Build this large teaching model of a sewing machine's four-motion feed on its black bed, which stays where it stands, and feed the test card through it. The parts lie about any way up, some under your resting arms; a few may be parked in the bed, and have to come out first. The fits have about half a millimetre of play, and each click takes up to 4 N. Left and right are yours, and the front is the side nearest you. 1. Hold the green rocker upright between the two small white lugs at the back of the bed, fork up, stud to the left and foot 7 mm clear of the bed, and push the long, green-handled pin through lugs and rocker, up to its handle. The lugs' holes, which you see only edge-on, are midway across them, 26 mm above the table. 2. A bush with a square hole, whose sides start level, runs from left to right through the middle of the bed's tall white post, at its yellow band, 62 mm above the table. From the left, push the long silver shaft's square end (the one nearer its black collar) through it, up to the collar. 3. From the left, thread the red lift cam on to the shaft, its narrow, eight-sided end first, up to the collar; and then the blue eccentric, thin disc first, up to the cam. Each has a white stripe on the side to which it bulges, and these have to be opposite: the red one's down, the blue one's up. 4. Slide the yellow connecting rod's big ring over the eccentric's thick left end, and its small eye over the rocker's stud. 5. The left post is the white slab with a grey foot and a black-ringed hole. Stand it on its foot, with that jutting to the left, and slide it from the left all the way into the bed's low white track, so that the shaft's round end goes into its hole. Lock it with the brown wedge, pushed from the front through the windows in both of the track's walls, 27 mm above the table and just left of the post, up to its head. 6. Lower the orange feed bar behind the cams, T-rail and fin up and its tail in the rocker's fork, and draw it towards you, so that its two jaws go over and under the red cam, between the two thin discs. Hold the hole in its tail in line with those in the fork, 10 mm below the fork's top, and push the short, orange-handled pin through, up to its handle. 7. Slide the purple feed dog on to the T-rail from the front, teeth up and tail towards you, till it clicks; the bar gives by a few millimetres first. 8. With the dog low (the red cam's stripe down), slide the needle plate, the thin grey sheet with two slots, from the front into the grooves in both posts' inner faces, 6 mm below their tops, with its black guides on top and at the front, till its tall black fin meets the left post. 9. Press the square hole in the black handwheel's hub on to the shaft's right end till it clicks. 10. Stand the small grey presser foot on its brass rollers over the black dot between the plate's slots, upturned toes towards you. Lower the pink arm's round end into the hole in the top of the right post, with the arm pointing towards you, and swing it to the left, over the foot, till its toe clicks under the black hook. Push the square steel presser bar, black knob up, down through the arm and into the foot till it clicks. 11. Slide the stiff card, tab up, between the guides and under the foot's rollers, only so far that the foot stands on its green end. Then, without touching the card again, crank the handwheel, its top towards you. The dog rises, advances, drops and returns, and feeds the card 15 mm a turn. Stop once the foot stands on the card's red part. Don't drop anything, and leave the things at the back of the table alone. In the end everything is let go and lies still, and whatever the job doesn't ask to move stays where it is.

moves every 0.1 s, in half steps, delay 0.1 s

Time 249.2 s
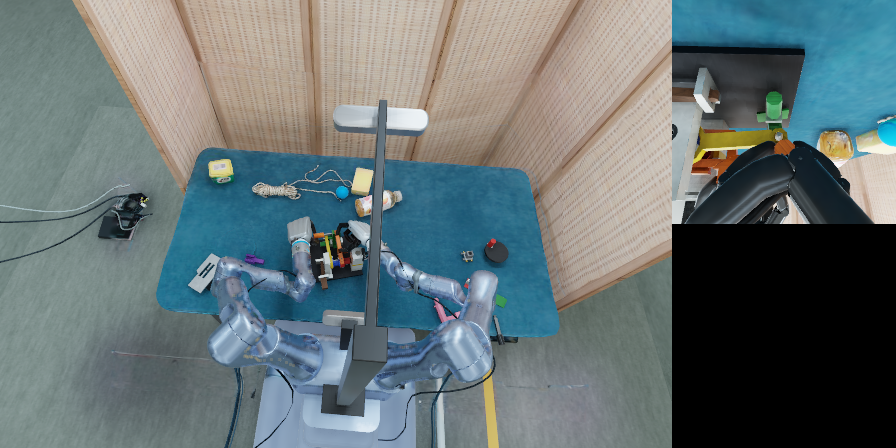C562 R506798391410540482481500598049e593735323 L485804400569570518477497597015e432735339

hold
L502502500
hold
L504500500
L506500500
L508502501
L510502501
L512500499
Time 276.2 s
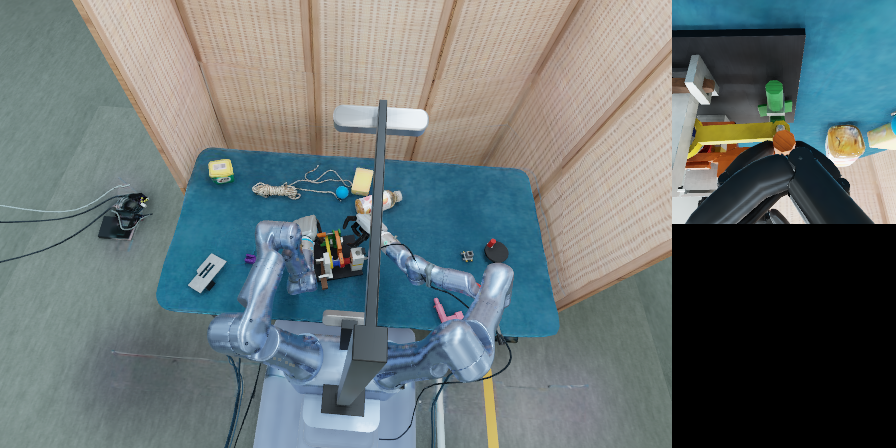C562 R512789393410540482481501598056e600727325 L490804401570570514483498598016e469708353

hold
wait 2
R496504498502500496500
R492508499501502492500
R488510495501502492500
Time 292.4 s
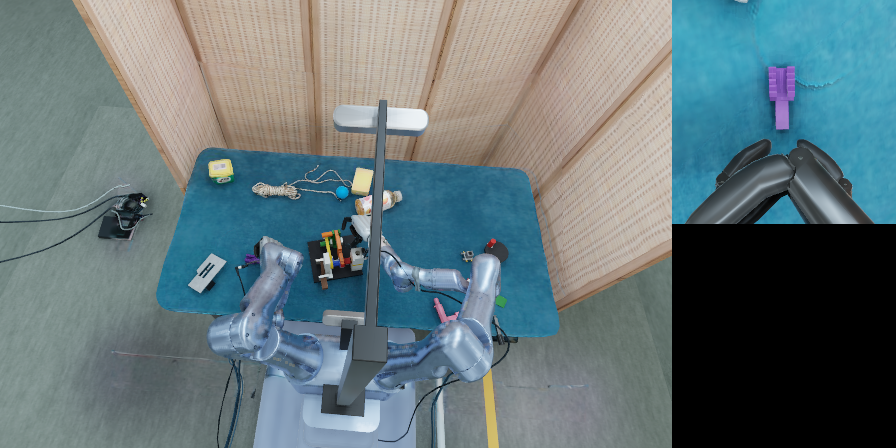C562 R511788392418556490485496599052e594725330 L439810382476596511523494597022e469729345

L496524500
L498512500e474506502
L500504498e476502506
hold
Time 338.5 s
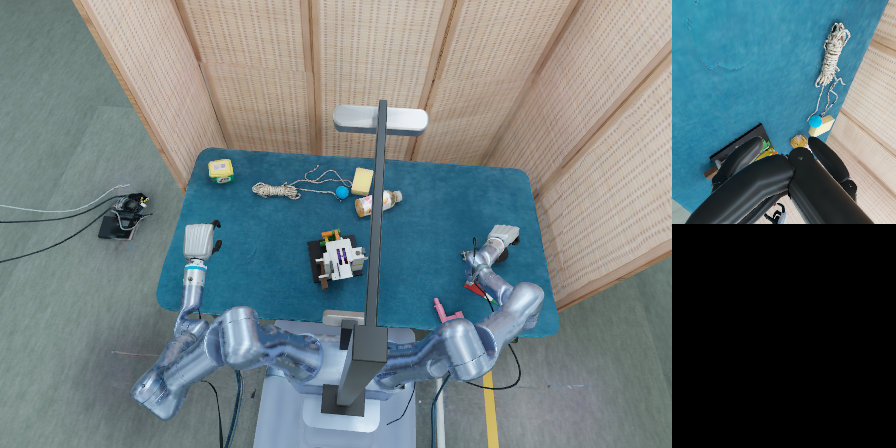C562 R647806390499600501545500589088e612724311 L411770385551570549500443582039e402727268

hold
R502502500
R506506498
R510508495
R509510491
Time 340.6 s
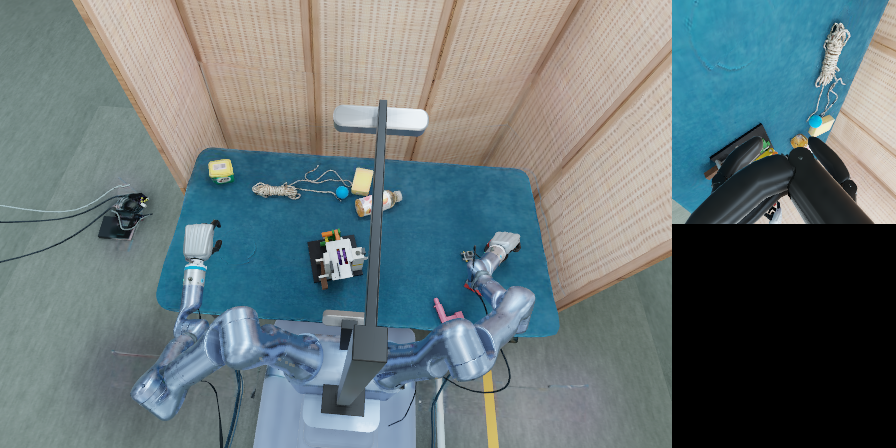C562 R650814388499600501545500589088e609730311 L411770385551570549500443582039e402727268

R490500505
R490500505
R486502507
R488500507
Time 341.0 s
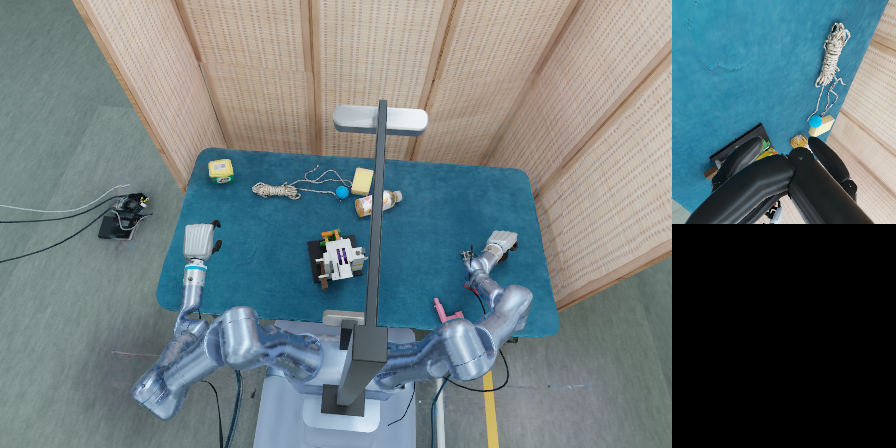C562 R648814389499600501545499589088e608730311 L411770385551570549500443582039e402727268

R490500505
R494500502
R494500502
R498500502500500500460
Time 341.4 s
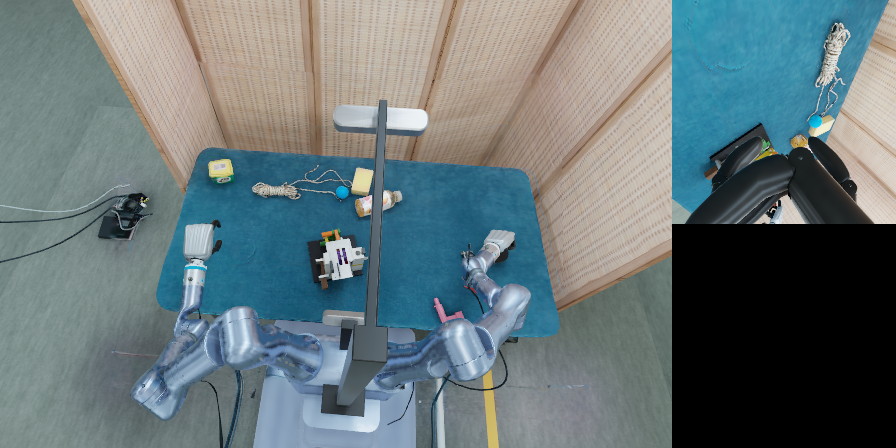C562 R647815390499600501545500589088e608731312 L411770385551570549500443582039e402727268

R498500502500500500460
R498500500500500500460
R498500500500500500460
R500500500500500500460
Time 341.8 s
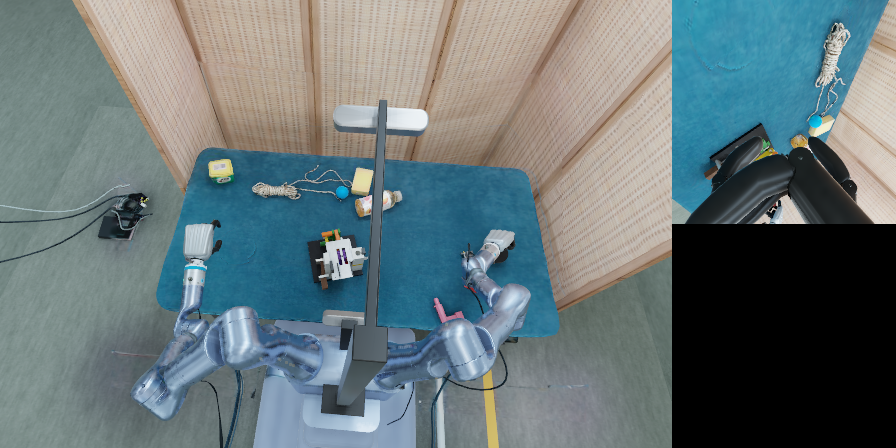C562 R647815390499600501545500589082e608730312 L411770385551570549500443582039e402727268

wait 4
R496474500500500502490
R492448501500498504490
R460438501501498518490
R424446498500496532490
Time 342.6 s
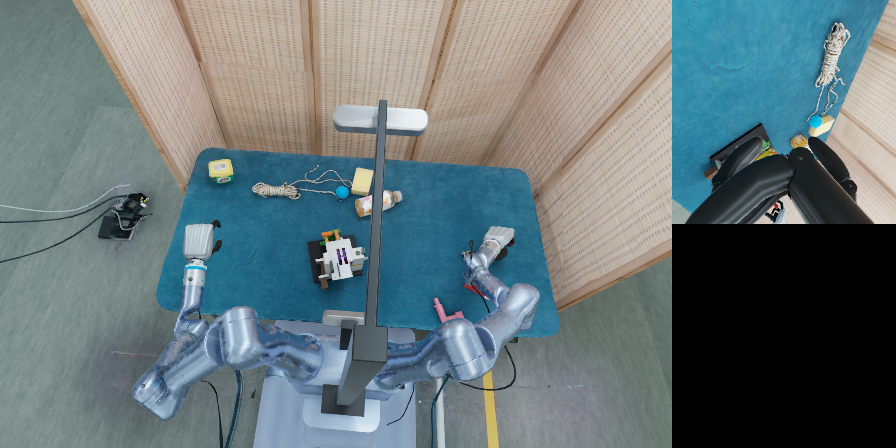C562 R643808390495600501543502590082e612726311 L411770385551570549500443582039e402727268

R394464502499494542490
R392476500499494544490
R384488499498492548490
R382494499496492548490
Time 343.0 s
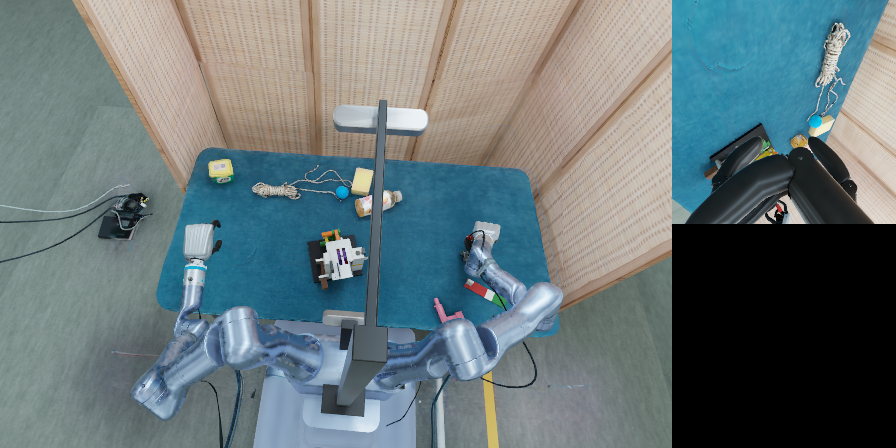C562 R621801391466594499536514592082e618715309 L411770385551570549500443582039e402727268

R379498497494494551490e505464510
R375498497494494555490e501466516
R377502493492496555490
R379508489488496557490
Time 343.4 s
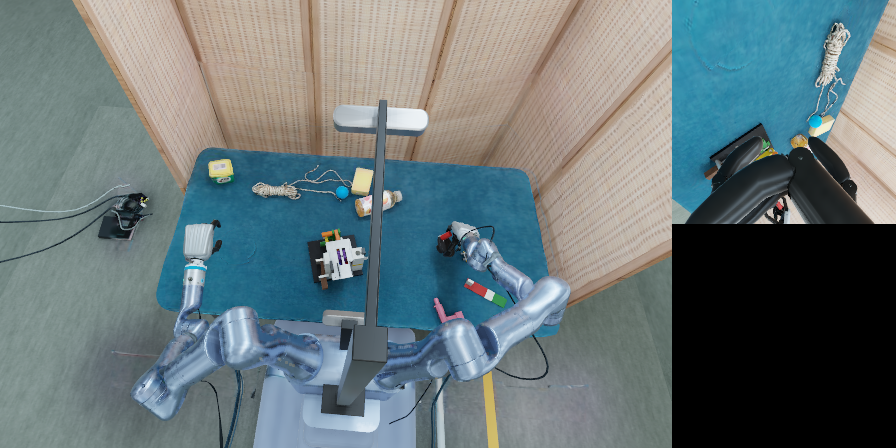C562 R596801390433574493524530592082e618709311 L411770385551570549500443582039e402727268

R377512487486496559490
R381512485486498557490
R427504495491502537490
R443502510494506533490e423454592
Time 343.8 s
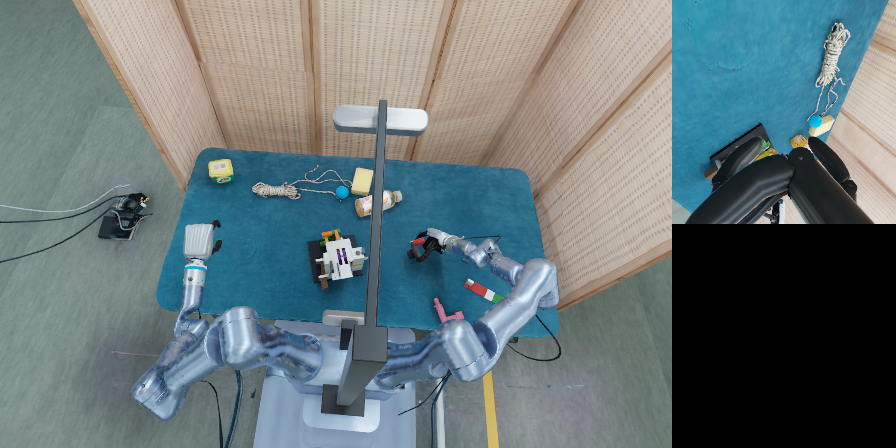C562 R572805386412544484506545589082e613704320 L411770385551570549500443582039e402727268

R454500503494502529490e420462586
R416506480491484537490e429510564
R402510477491484539490
R402518473489488537490
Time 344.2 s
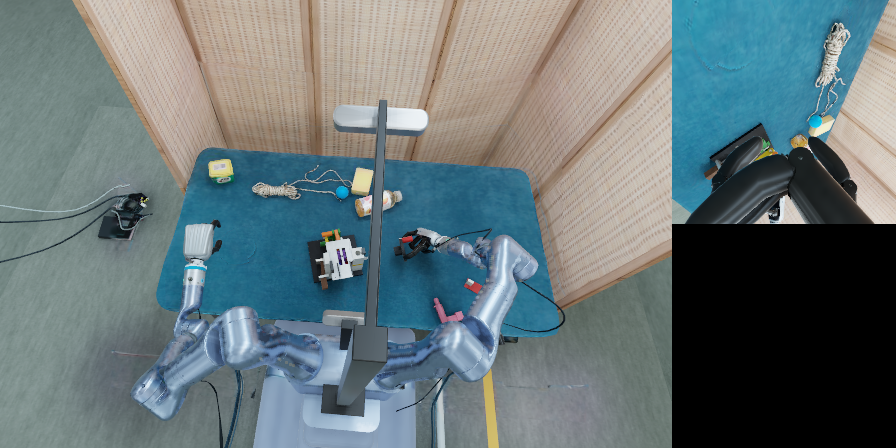C562 R557806386402515484494551586082e601703333 L411770385551570549500443582039e402727268

R427510483492494527490
R439508485495496518490
R459502491499500510490
R471500494
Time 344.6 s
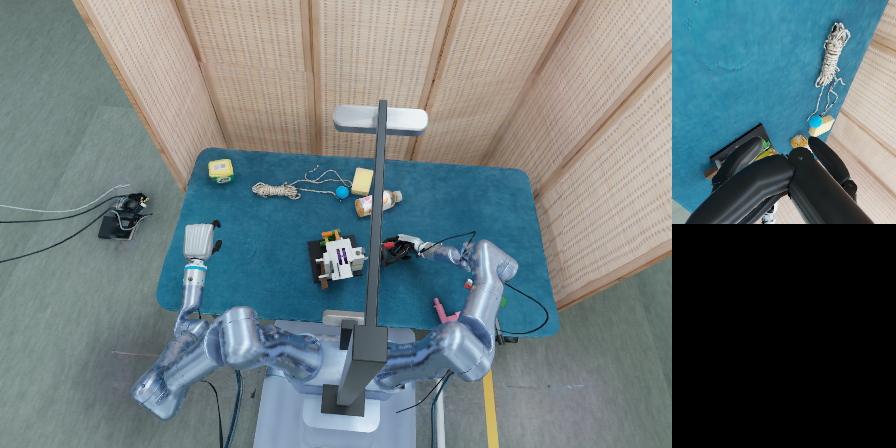C562 R543807383402500481484552584082e596711335 L411770385551570549500443582039e402727268

R490500499
hold
hold
hold
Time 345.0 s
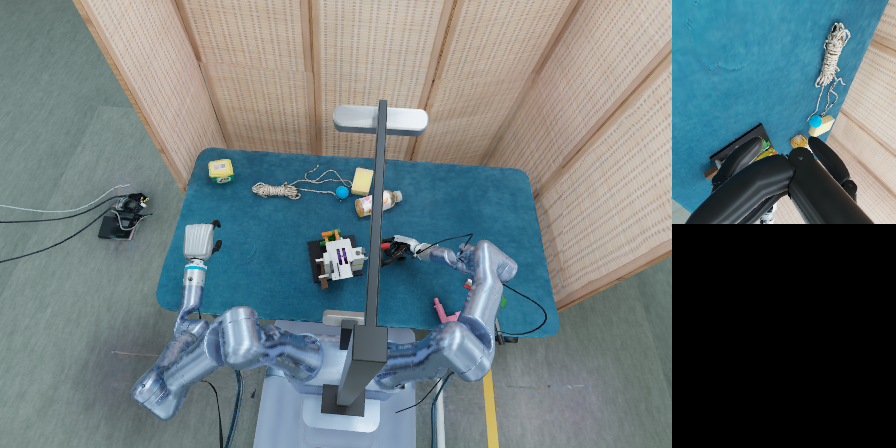C562 R542807383402500481484552584082e596711335 L411770385551570549500443582039e402727268

R498498500498502502490
R492496501498504504490
R492498499
R494500498
R496500498
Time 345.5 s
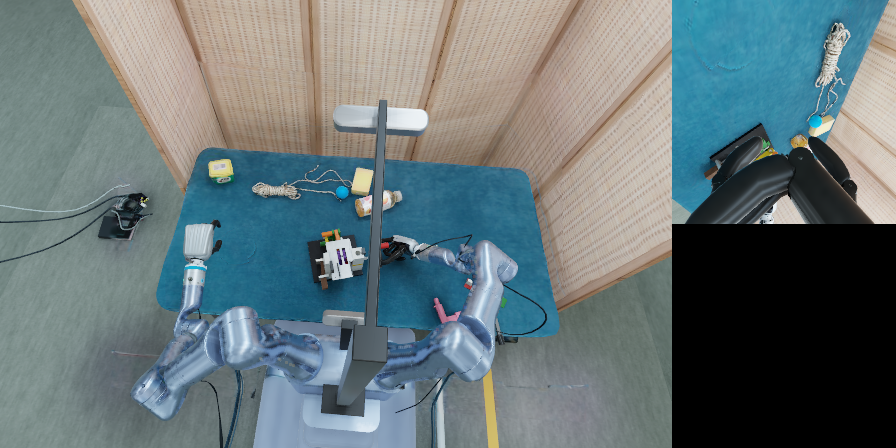C562 R541807383401498483485553584082e596711335 L411770385551570549500443582039e402727268

R494500498
hold
R496500498
R494500498
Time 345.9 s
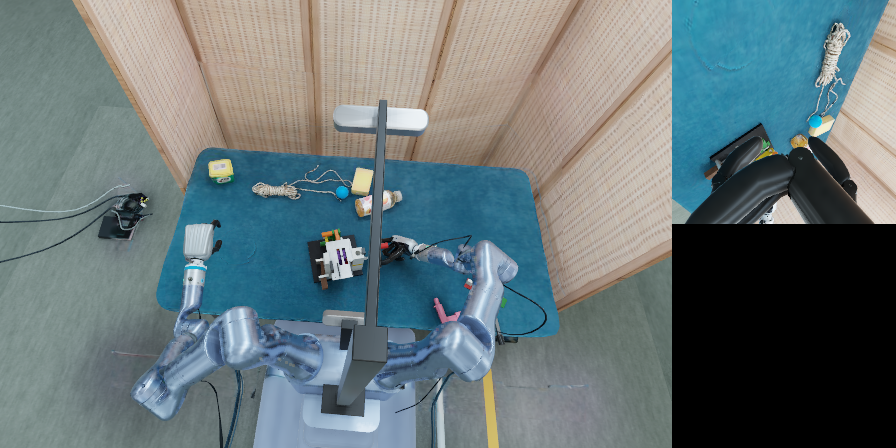C562 R540807383401498483485553584082e596711335 L411770385551570549500443582039e402727268

R494500498
R494500498
R492498499
R492498499
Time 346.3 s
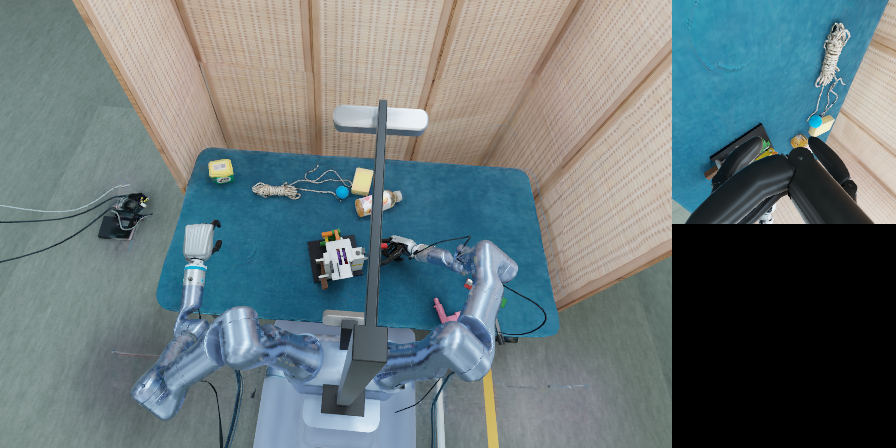C562 R539807383401499483485553584082e596711335 L411770385551570549500443582039e402727268

R492498499
R490498499
R490498499
R490498497
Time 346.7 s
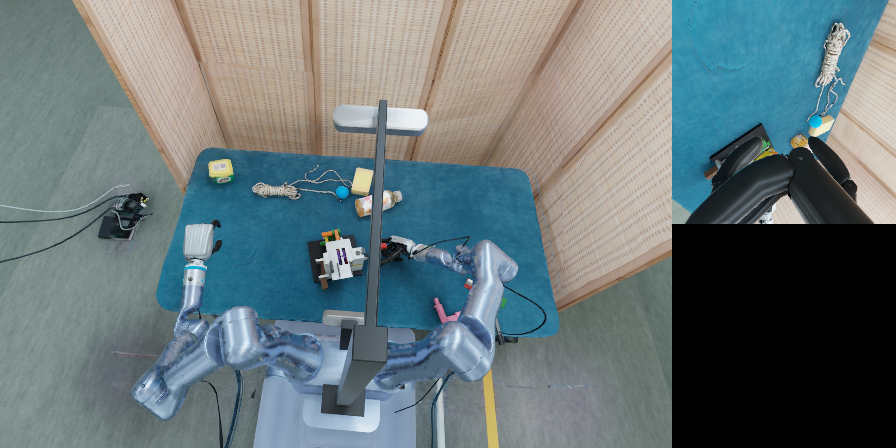C562 R539807383401499484486553584082e596711335 L411770385551570549500443582039e402727268

R490498497
R488498497
R484498497
R484498497
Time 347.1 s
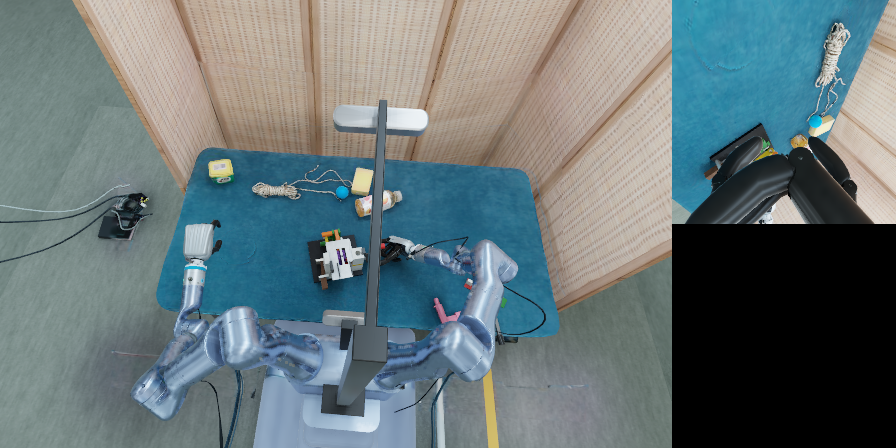C562 R537807382401499484486553584082e596711335 L411770385551570549500443582039e402727268

R486498497
R488498497
R490498497
R490498497
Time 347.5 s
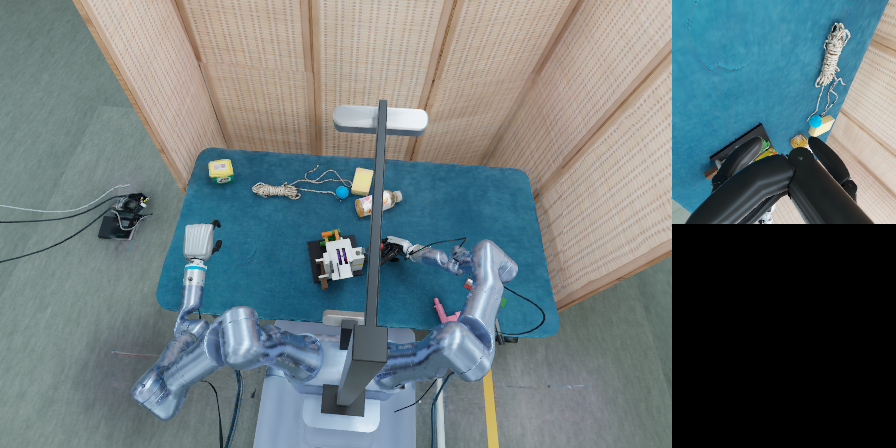C562 R536807382401499484486553584082e596711335 L411770385551570549500443582039e402727268

R490498497
R490498497
R492498499
R494498498
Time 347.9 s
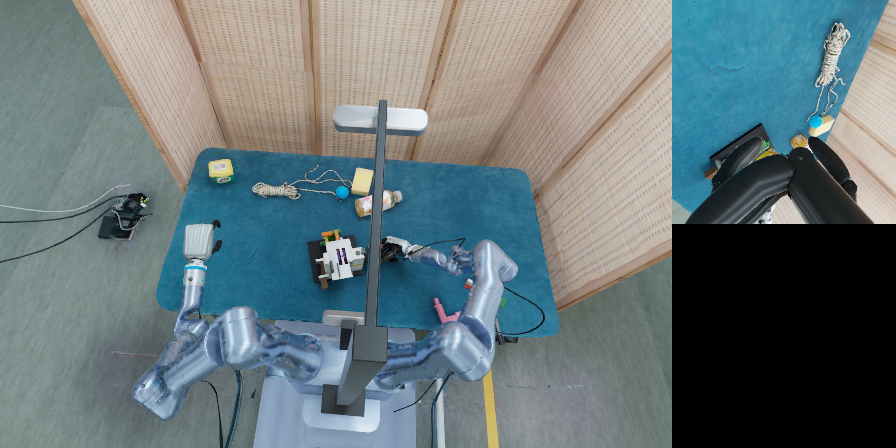C562 R535807382401499484486553584082e596711335 L411770385551570549500443582039e402727268

R494498498
R494498498
R496498498
R496498498
R496498498
hold
R498498498500500500516
R498498498500500500516
R498498500500500500512
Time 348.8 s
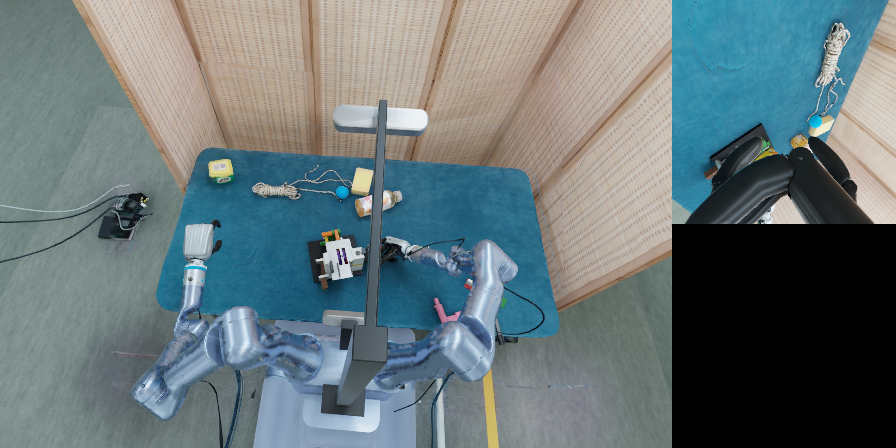C562 R534807382401498483485553584084e596711335 L411770385551570549500443582039e402727268

R504502502500500498505
R508504501
R508504501
R504502502
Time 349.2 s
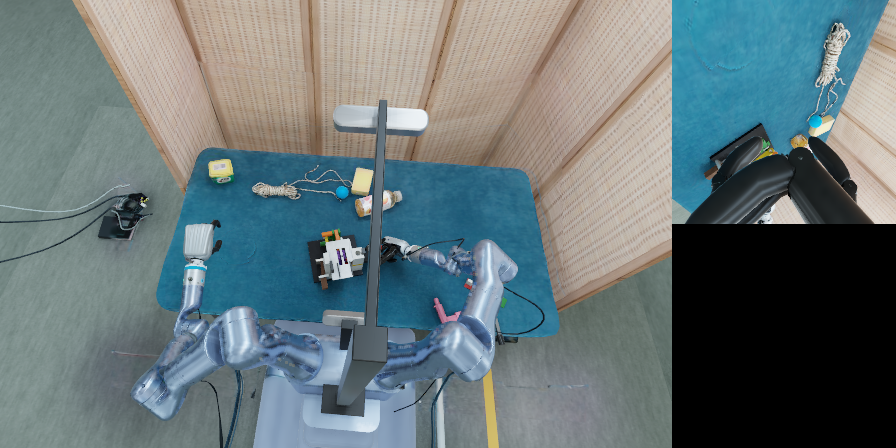C562 R533806381401498483485553583088e596711335 L411770385551570549500443582039e402727268

R508498503
R512494505
R523488506
R531484508
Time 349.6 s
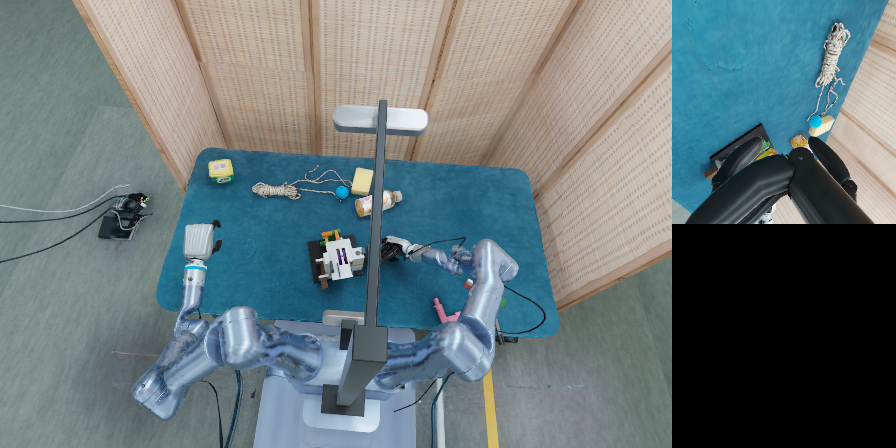C562 R536805382401498484485553583088e596709335 L411770385551570549500443582039e402727268

R535482509
R535482509
R525486506
R516490503
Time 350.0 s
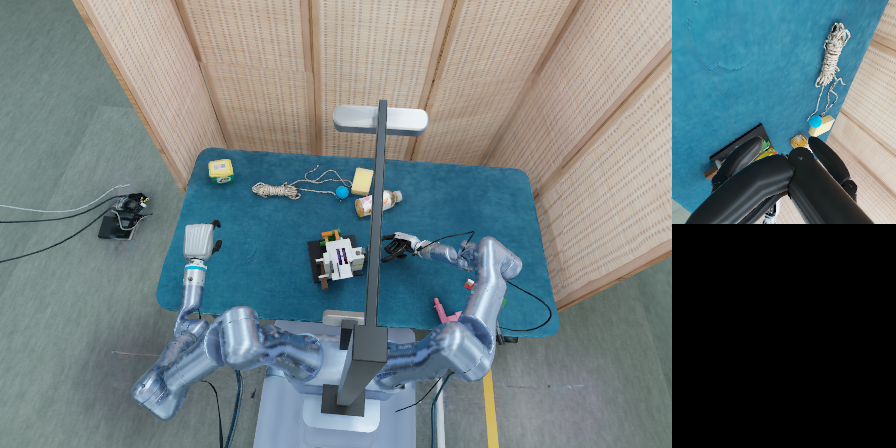C562 R542802384401499484485553583088e597707335 L411770385551570549500443582039e402727268

R504494500
hold
hold
hold
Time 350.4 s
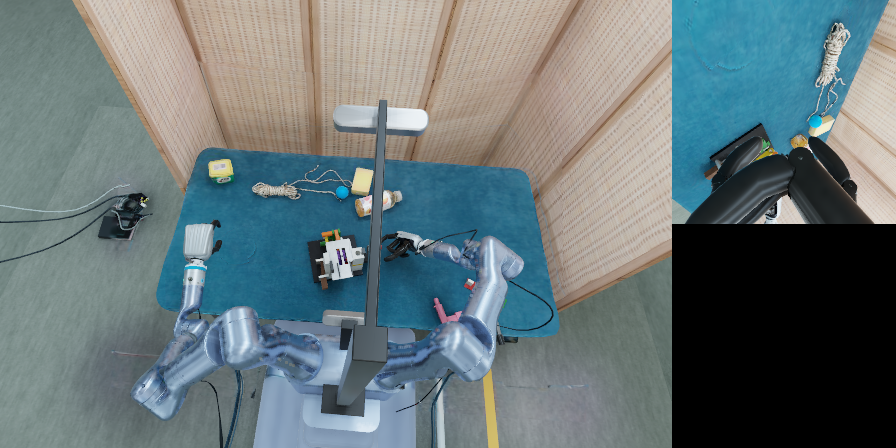C562 R544802384401499483485553584088e598705335 L411770385551570549500443582039e402727268

R522498502505496492460
R546498503511494481460
R579498506516494469466
R597498507521492462485
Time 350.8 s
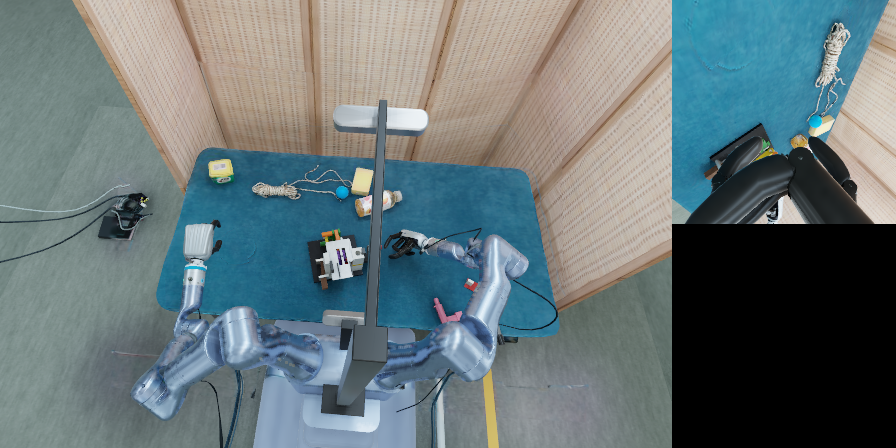C562 R550801384403510479486549586046e600703334 L411770385551570549500443582039e402727268

R609494510523492458495
R613494508523494458500
R613494510525492458500e572500422
R615496507525494458500e575526402
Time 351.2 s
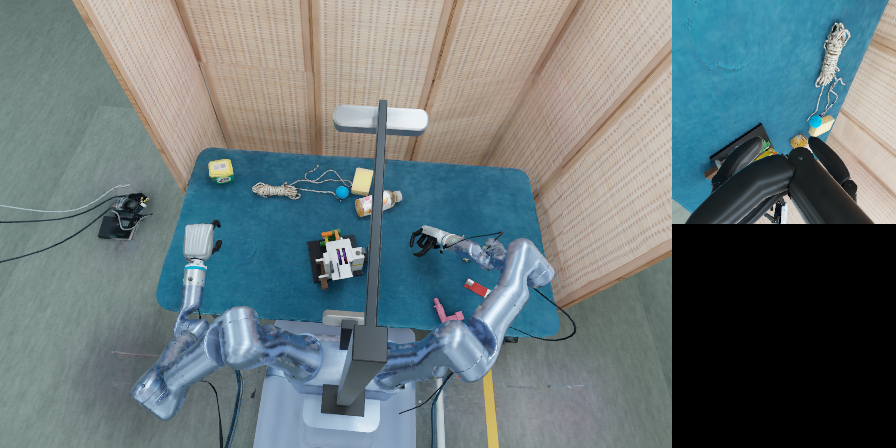C562 R572801386414544475492536593034e610697325 L411770385551570549500443582039e402727268

R619496505525492456500
R615494503523496462500
R613498504525492458500
R612500502525492456500
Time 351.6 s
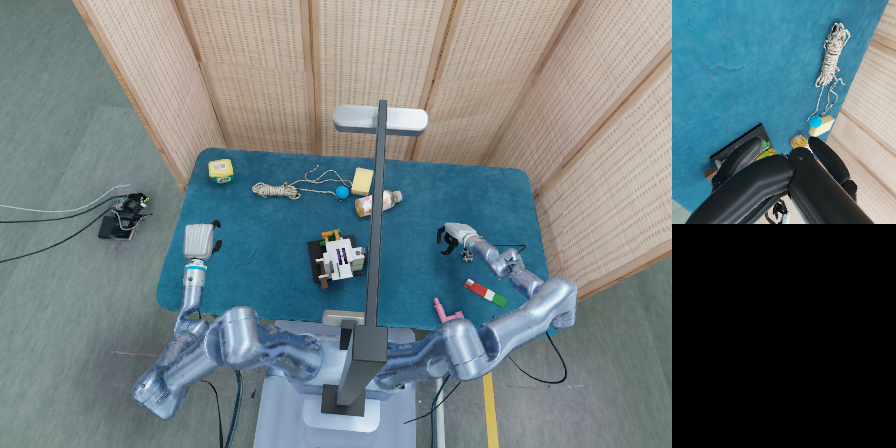C562 R596799388435574481492519598034e621705305 L411770385551570549500443582039e402727268

R608502502525492458500
R602506500523490460500e496550444
R586514501519492464500e489550459
R570520503518494473500
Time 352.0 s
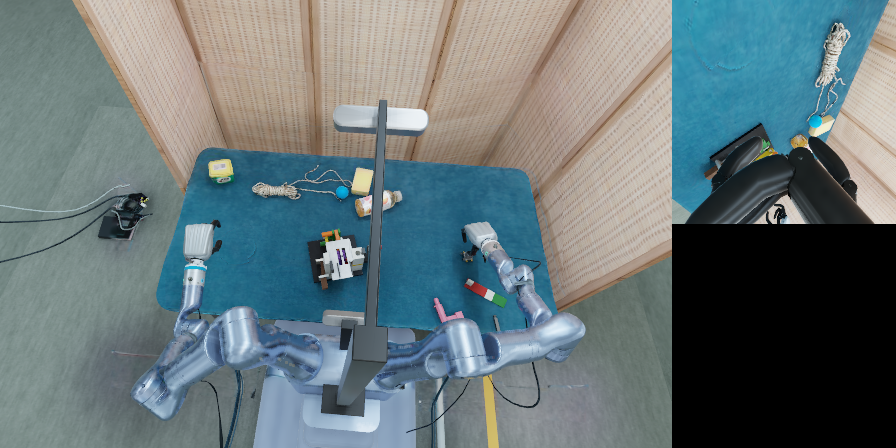C562 R618800389464593491488505599034e622718291 L411770385551570549500443582039e402727268

R538532501513496485500
R516538499507498491500
R498530500
R496522500
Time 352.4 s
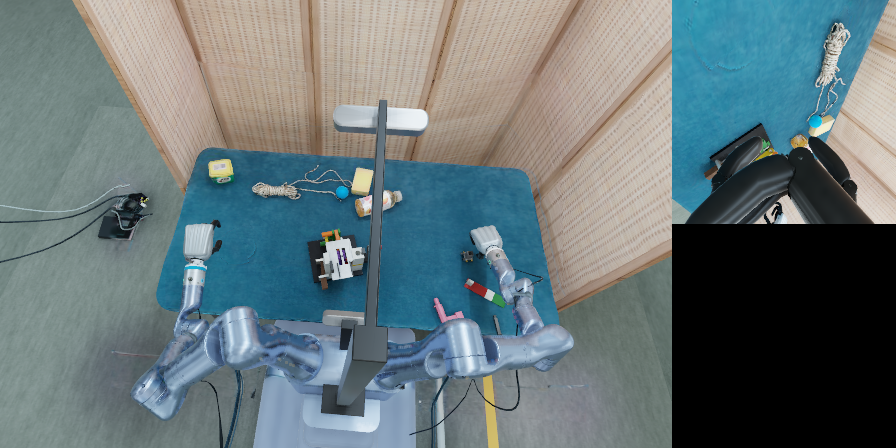C562 R626806389475597497485499599034e619726288 L411770385551570549500443582039e402727268

R498512500
R496504502
hold
hold
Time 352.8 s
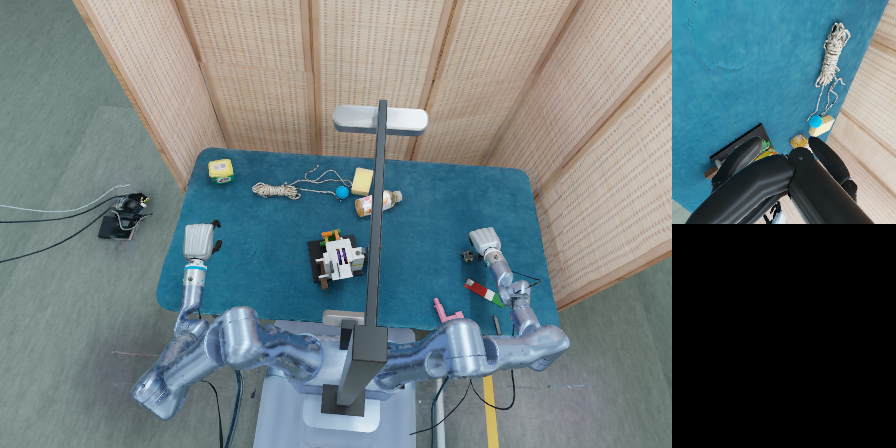C562 R626808389475597498486498599034e618728288 L411770385551570549500443582039e402727268

hold
R498506500
R496512498
R496510498
R498510500
R498512500
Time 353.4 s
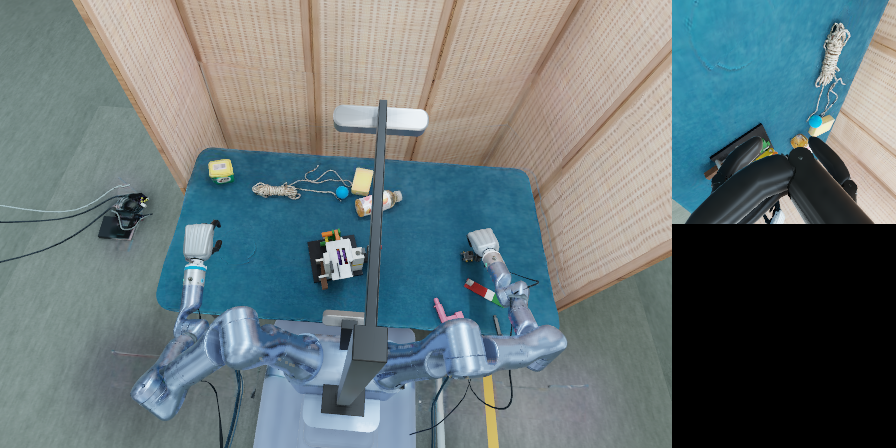C562 R625810389474597498486498599034e617730289 L411770385551570549500443582039e402727268

R494512500
R494512500
R496512500
R496510500
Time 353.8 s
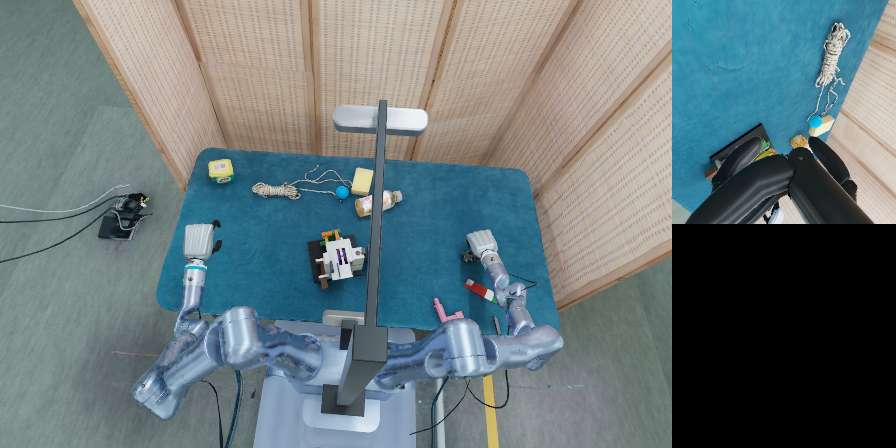C562 R624813389475597498486499599034e616731289 L411770385551570549500443582039e402727268

R496510500
R498512500
R496512500
R496510500
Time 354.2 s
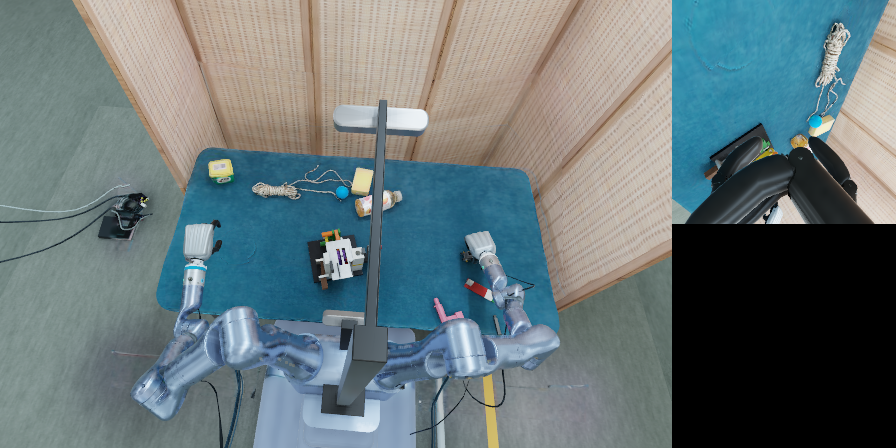C562 R624815389475597498486498599034e615733290 L411770385551570549500443582039e402727268

R496510500
R498506500
R496504500
R498502500500500500467
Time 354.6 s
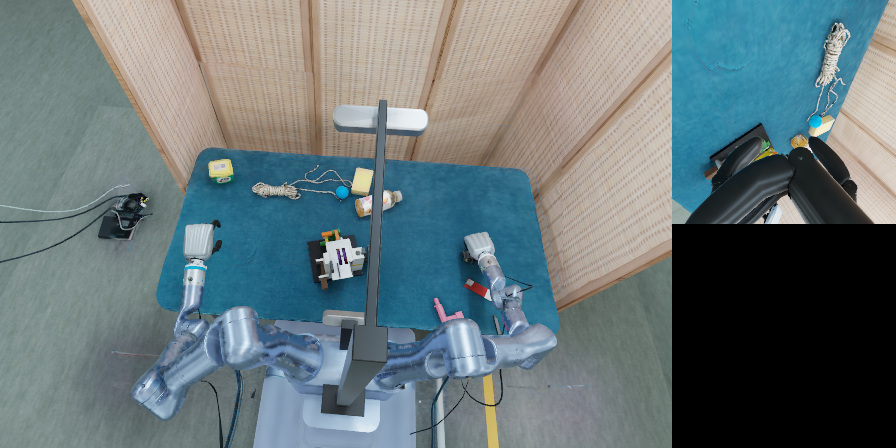C562 R623817389475597498486498599034e614734290 L411770385551570549500443582040e402727268

R498500500498500500467
R500500500500500500487
R500500500500500500487
R500500500500500500487
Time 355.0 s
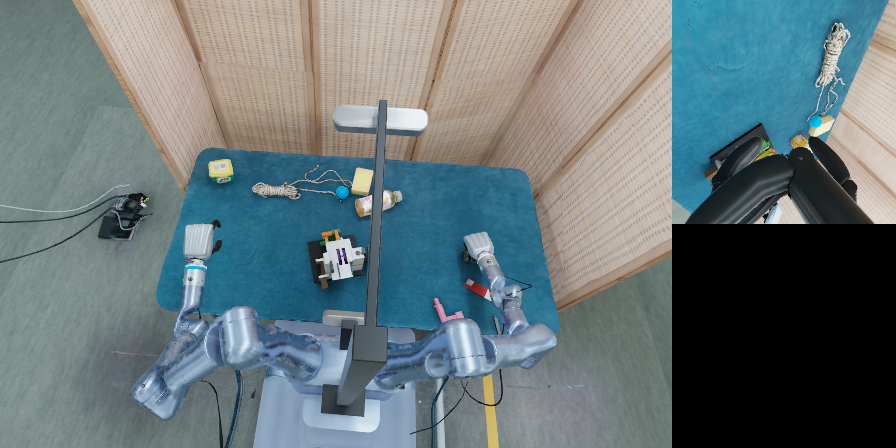C562 R623817389474597498485499599016e614734290 L411770385551570549500443582040e402727268

hold
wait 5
R498474498
R496450498
R470434496504486498490
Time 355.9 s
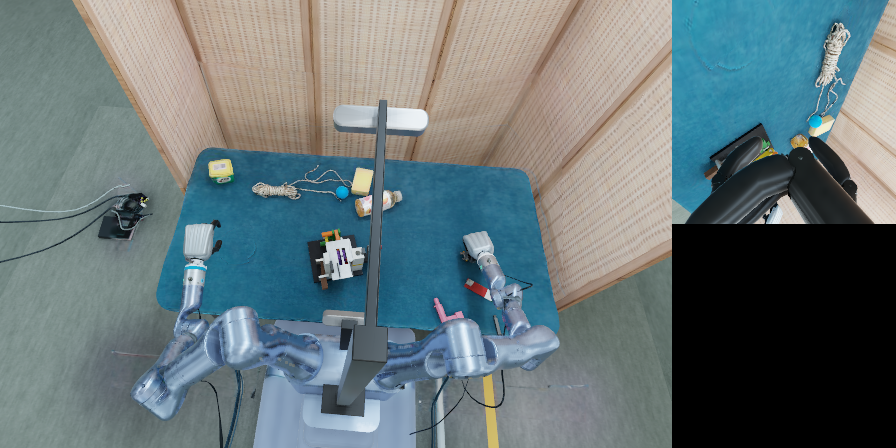C562 R622812389474597498485498599016e616731288 L411770385551570549500443582040e402727268

R439432491506474496490
R411440487506464496490
R403452485506460494490
R393462486506456494490
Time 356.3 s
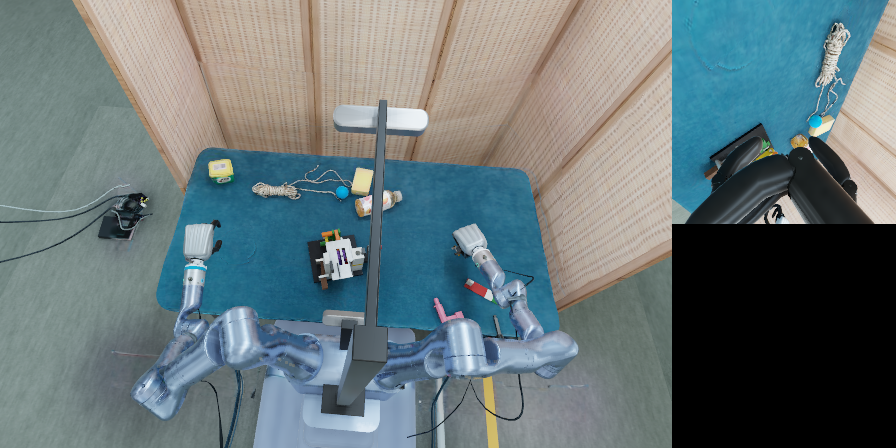C562 R605799387478598496462495592016e621723285 L411770385551570549500443582040e402727268

R389464488506456494490
R387466490504454494490e510468525
R385468491504454494490
R387470492503452490490
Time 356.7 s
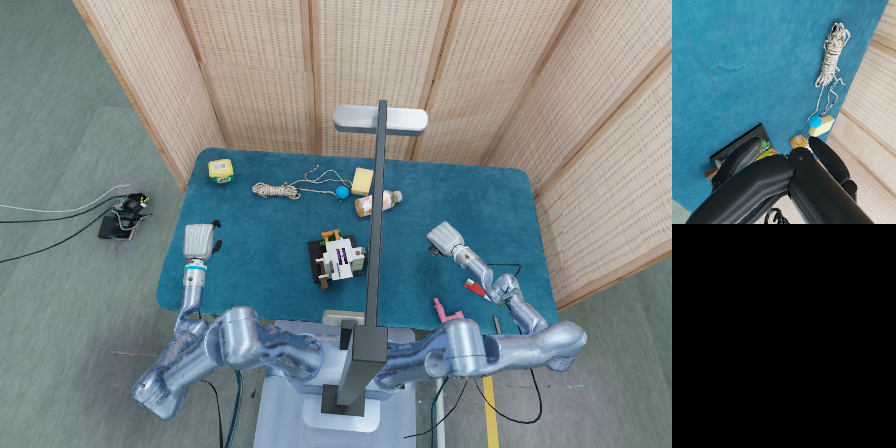C562 R585793384482598493438495578016e623716288 L411770385551570549500443582040e402727268

R383470493500454496490
R383470493500454496490
R383474491500452496490
R381474491498452496490
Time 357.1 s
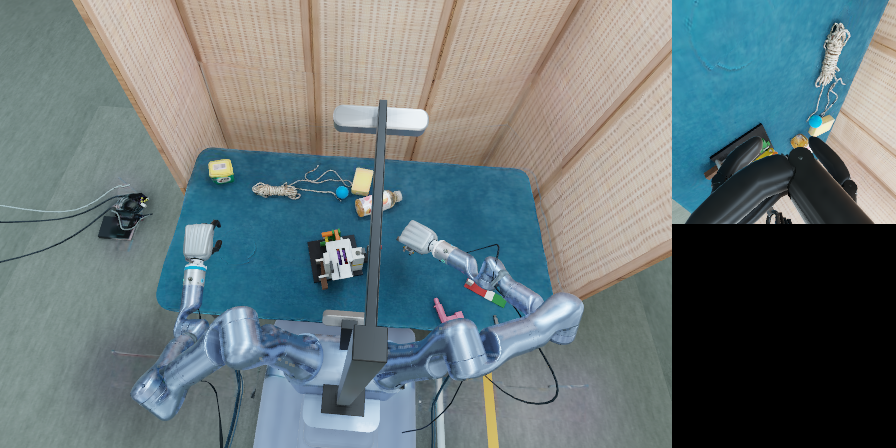C562 R561787383490599488416497553016e622708302 L411770385551570549500443582040e402727268

R383474493498454496490
R385476493498454496490
R387480490496454496490
R387484490494454498490e430486580
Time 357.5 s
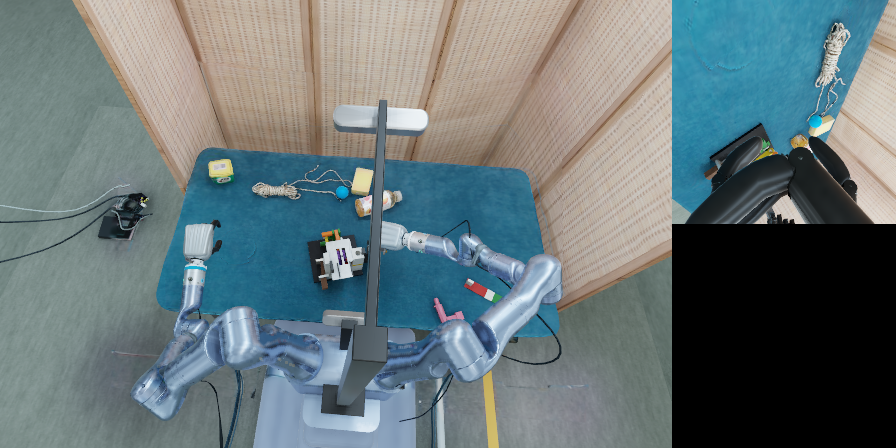C562 R537782381496598483403501524016e613699321 L411770385551570549500443582040e402727268

R387486486492454501490e423500572
R399496486494456500490
R408500483492462503490
R433516485494472502490
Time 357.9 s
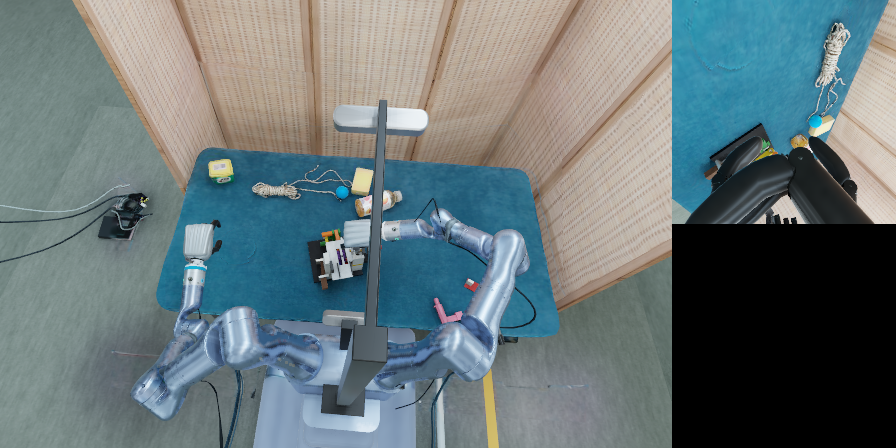C562 R514780379502597476400500491016e596699336 L411770385551570549500443582040e402727268

R449524486494480502490
R477528490496490500490
R491522493
R500514498
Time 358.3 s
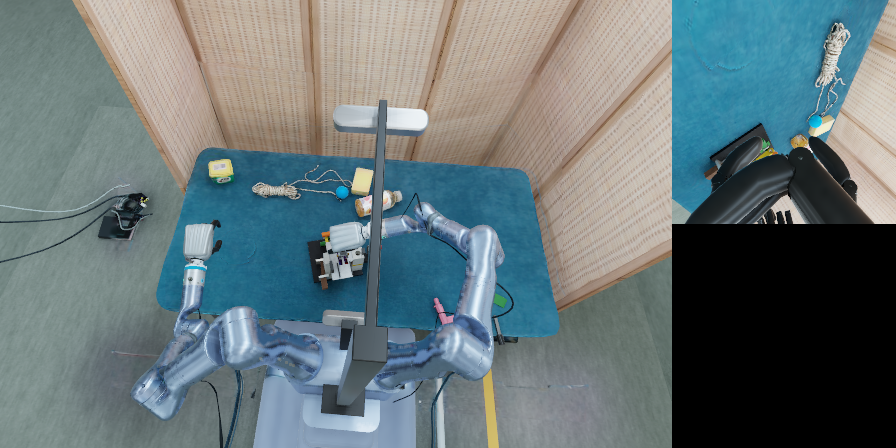C562 R507784377503597474402499483016e588703340 L411770385551570549500443582040e402727268

R500506498
hold
hold
R500508500
R500514500500498496490
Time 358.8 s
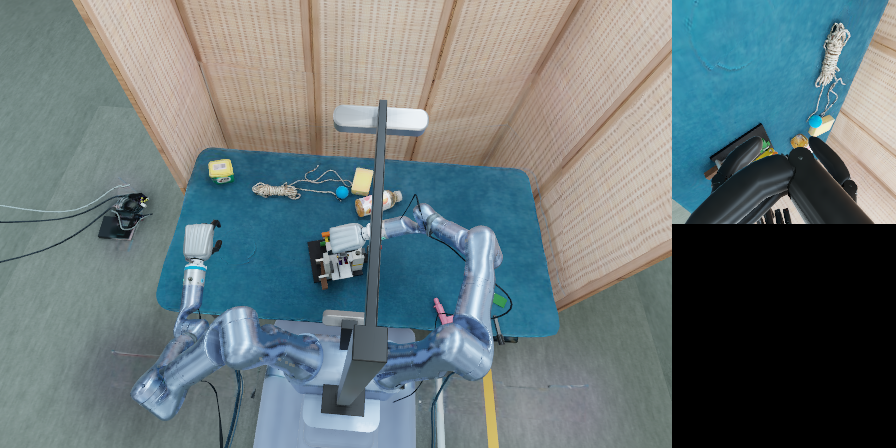C562 R507786378504597475402499482016e587705341 L411770385551570549500443582040e402727268

R498512498
R496508498
R498510500
R500510500
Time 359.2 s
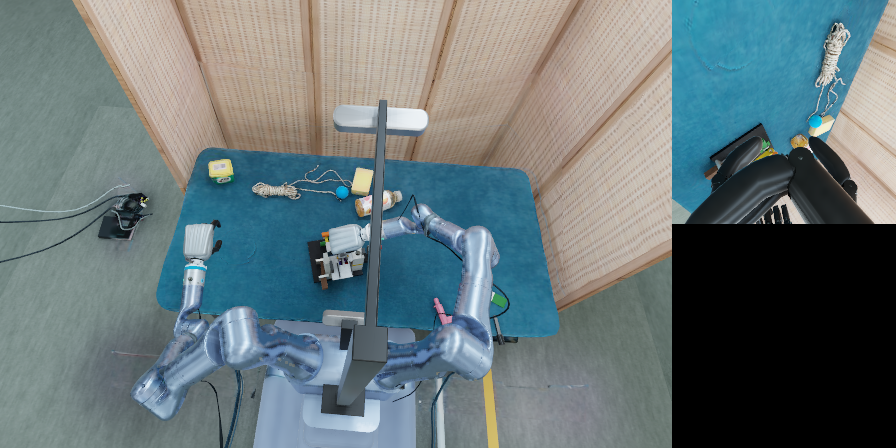C562 R507788378505596474402501482016e586705341 L411770385551570549500443582040e402727268

R500508498
R500504498
R502504498
hold
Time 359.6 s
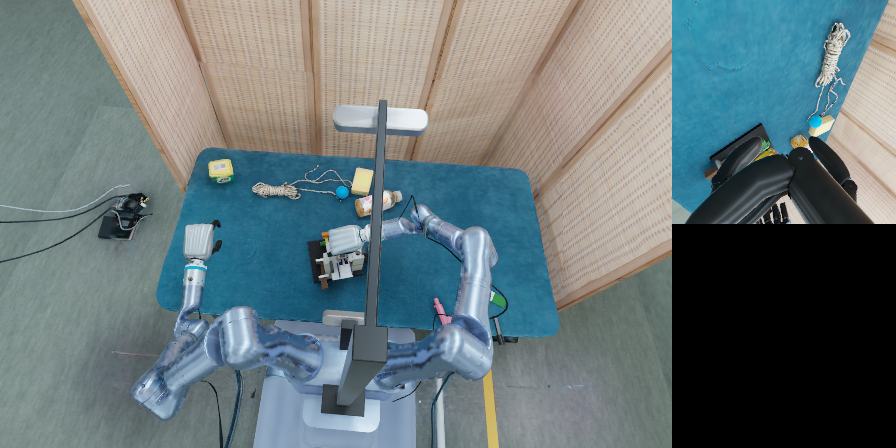C562 R507789377505596474402501482016e586707341 L411770385551570549500443582040e402727268

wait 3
R500500500500500500516
R500500500500500500516
R500500500500500500511
hold
hold
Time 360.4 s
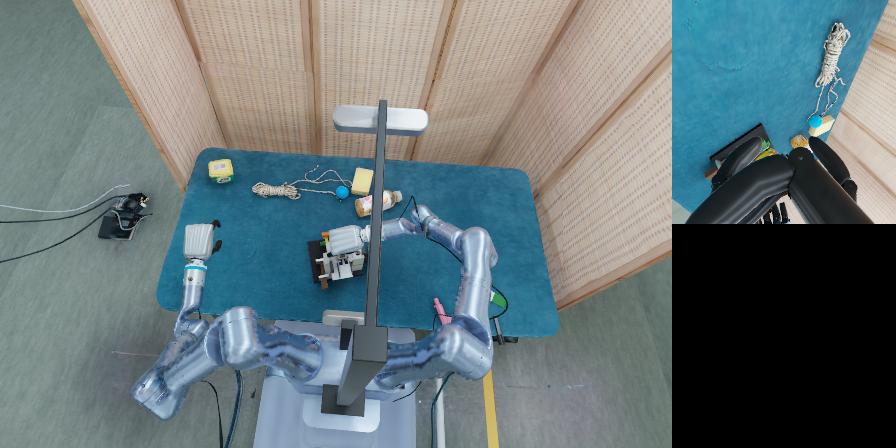C562 R507789377505596474402501482023e586707341 L411770385551570549500443582040e402727268

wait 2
R502494500
R504488500
R508474499
R510466499
